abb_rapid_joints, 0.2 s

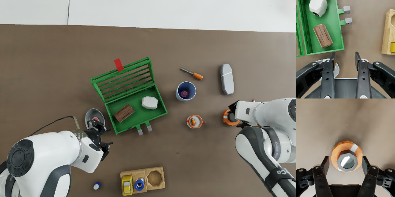R joints -6 0 6 -136 2 137 -122, 498 -390 57, 0 2 -100, 85 53 1, 65. L joints -24 -16 -9 -142 -27 138 65, 415 130 153, 8 -34 -94, -97 -25 0, 42. Camera 449 0 875, 16 -2 -99, 2 -100 2
T_ROB_R: MoveAbsJ [-6.0,-0.1,5.9,-136.4,1.9,137.3,-121.8], vmax, fine, tool0;
T_ROB_R: g_MoveTo 64.9;
T_ROB_L: MoveAbsJ [-24.3,-16.5,-8.7,-142.4,-27.0,138.2,64.6], vmax, fine, tool0;
T_ROB_L: g_MoveTo 41.5;

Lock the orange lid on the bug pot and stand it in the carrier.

T_ROB_R: MoveAbsJ [-6.1,0.8,5.6,-135.4,-0.3,137.5,-121.0], vmax, fine, tool0;
T_ROB_R: g_MoveTo 64.4;
T_ROB_L: g_MoveTo 42.5;
